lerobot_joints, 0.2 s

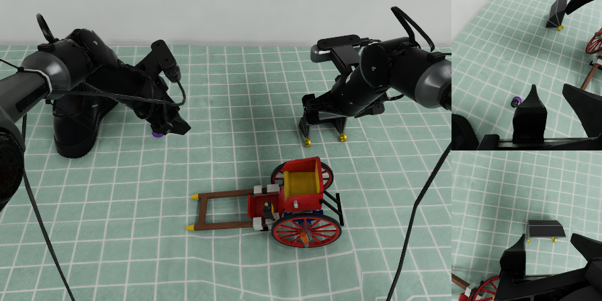R joints 14 119 -100 0 47 5, 510 -165 80, 42 7 -90, 19 -98 1, 96. L joints -7 121 -99 -38 57 76, 482 134 99, 23 -53 -81, -91 -42 2, 49. Camera 12 52 577, 63 -1 -77, -1 -100 1
{"right_j1.pos": 14.4, "right_j2.pos": 119.4, "right_j3.pos": -100.5, "right_j4.pos": -0.2, "right_j5.pos": 47.2, "right_j6.pos": 5.0, "right_grip.pos": 96, "left_j1.pos": -6.9, "left_j2.pos": 121.3, "left_j3.pos": -99.3, "left_j4.pos": -38.0, "left_j5.pos": 56.7, "left_j6.pos": 75.9, "left_grip.pos": 50}

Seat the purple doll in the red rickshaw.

{"right_j1.pos": 14.4, "right_j2.pos": 119.4, "right_j3.pos": -100.5, "right_j4.pos": -0.2, "right_j5.pos": 47.2, "right_j6.pos": 5.0, "right_grip.pos": 97, "left_j1.pos": -3.8, "left_j2.pos": 124.3, "left_j3.pos": -102.9, "left_j4.pos": -34.6, "left_j5.pos": 56.6, "left_j6.pos": 72.0, "left_grip.pos": 45}
